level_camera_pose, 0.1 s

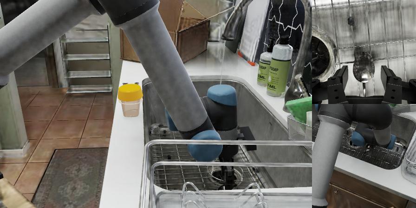R 216 583 746, 14 99 -1, -5 0 -100, 47. Camera 648, 0 40 92, 100 0 0
R554646436514599499495500400047

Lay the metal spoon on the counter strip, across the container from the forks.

R554649437514599500495500400047
